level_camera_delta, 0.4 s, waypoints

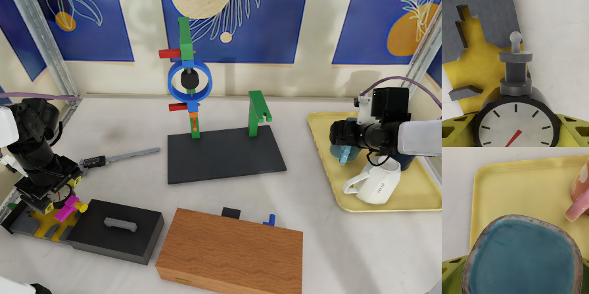R 345 514 549, 7 65 76, 100 0 -9, 73. L -372 526 365, -14 99 10, 45 -2 89, 56. Camera 606, -1 71 70, 100 1 0

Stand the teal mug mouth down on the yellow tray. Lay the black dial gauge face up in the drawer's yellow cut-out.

R500496500501500500482 L472494485505479501489
